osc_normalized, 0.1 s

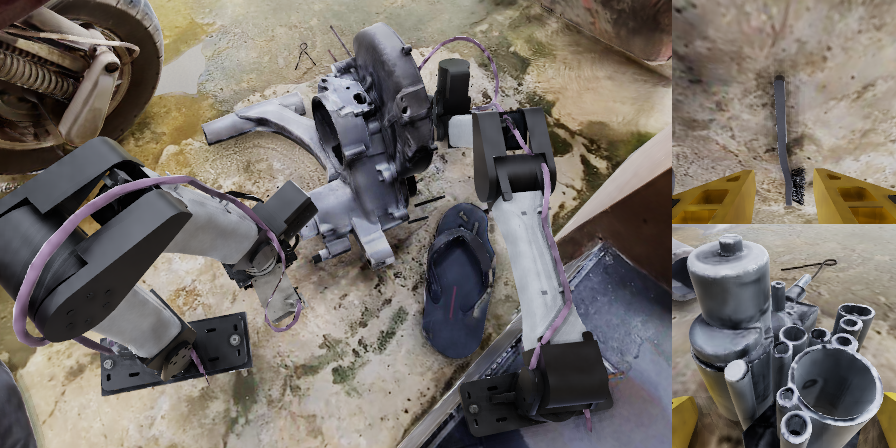R 567 5 14, 33 89 -32, 94 -35 -2, 94. L 161 164 107, 12 9 -99, -61 79 -1, 30. Camera -35 12 899, 33 5 -94, 11 -99 -1

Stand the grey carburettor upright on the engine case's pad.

[0.000, 0.000, 0.000, 0.000, 0.000, 0.000, -1.00, 0.000, 0.000, 0.000, 0.000, 0.000, 0.000, 0.35]
